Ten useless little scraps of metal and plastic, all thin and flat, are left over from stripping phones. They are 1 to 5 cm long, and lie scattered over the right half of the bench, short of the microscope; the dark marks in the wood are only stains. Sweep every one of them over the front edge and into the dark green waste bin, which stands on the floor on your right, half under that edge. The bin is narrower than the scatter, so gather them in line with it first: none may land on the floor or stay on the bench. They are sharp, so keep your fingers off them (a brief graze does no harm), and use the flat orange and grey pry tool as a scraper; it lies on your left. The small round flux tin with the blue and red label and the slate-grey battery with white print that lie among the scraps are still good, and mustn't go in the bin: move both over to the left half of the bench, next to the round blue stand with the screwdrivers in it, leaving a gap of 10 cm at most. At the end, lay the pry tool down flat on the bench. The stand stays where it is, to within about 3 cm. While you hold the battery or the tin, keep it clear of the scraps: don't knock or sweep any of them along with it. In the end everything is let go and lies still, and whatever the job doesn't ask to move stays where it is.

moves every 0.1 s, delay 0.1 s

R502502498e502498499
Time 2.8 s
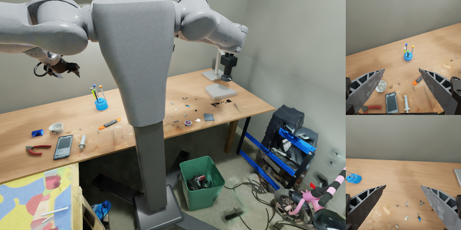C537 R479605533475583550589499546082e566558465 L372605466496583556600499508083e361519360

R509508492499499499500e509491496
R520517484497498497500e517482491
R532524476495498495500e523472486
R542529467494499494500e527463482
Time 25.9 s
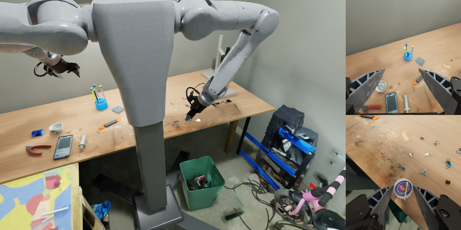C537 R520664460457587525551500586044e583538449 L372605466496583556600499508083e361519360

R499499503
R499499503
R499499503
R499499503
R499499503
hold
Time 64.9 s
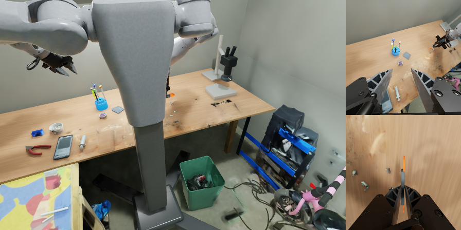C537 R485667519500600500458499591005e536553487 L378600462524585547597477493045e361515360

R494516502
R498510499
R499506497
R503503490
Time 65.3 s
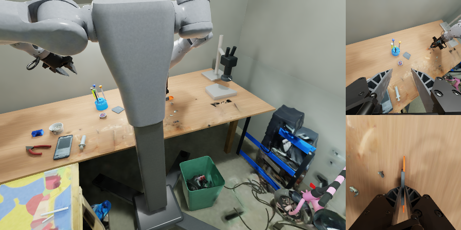C537 R483673520500600500458500591005e531557487 L378600462524585547597477493045e361515360

R506501484
R511501478
R514501475
R515502472
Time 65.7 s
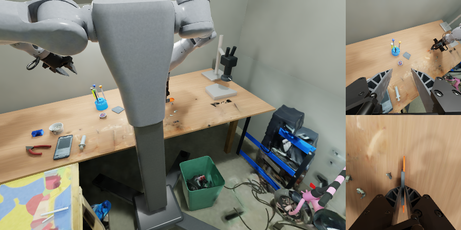C537 R485673514500600501458499591005e536556486 L378600462524585547597477493045e361515360

R515502470
R516501469
R516501469
R516501470
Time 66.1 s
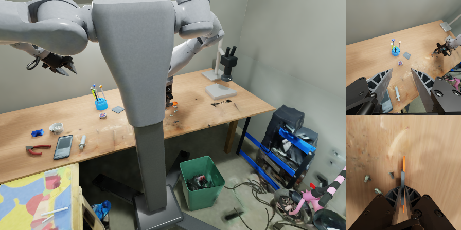C537 R490673503500600501458499591005e544555483 L378600462524585547597477493045e361515360

R516501470
R516501469
R515502469
R515502469499498499496
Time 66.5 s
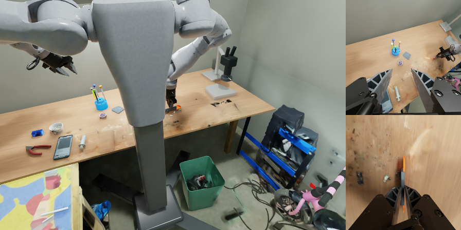C537 R496673491500600501458499591005e551554480 L378600462524585547597477493045e361515360

R516501469499497499496
R516500470499492500496
R517501470499488500496
R518500471499487500496
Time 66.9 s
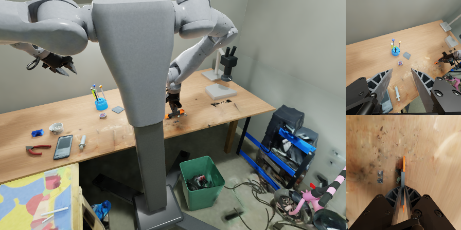C537 R501673480500600501450499587005e556553477 L378600462524585547597477493045e361515360

R519500472499486499496
R521500473500486499496
R521500474499487500496
R523500474499488500496
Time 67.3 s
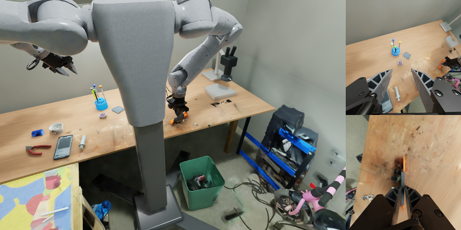C537 R508673469499600501433499574005e560551475 L378600462524585547597477493045e361515360

R525500477500488499496
R524500478499493499496
R522500481
R520500483
